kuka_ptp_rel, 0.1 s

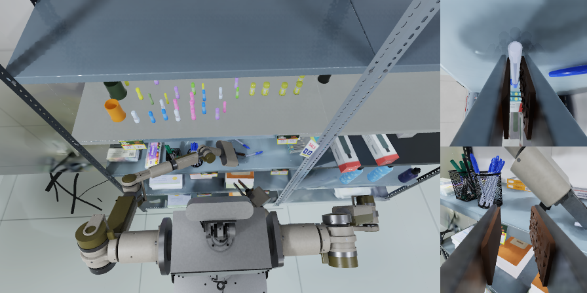R joints -76 46 -114 -85 50 112, 341 -107 90, 81 58 -9, 58 -81 0, 23. L joints 32 91 -59 -84 28 -152, 530 -153 24, 17 -74 -65, 97 23 -1, 7. Camera -111 4 1361, 47 -2 -88, -4 -100 0

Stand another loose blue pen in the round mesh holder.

R: GRIP(21.0)
L: PTP_REL {A1 -0.71, A2 -2.56, A3 -6.26, A4 6.76, A5 3.97, A6 -2.00}
L: GRIP(0.0)
